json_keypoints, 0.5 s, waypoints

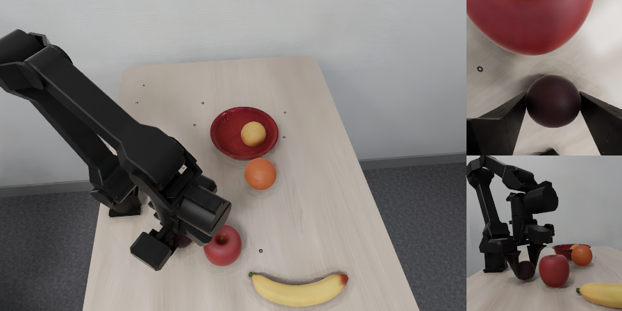R 126 -90 31, 2 0 -100, -59 -81 -1, 55. Camera 206 -353 633, 5 59 -80, 100 -9 0
{"arm": {"points": [124.1, -90.1, 151.1, 147.9, -59.4, 31.6, 104.0, -120.2, 30.8]}}

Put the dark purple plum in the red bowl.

{"arm": {"points": [123.9, -89.8, 170.2, 144.5, -63.1, 50.5, 106.5, -115.9, 49.9]}}
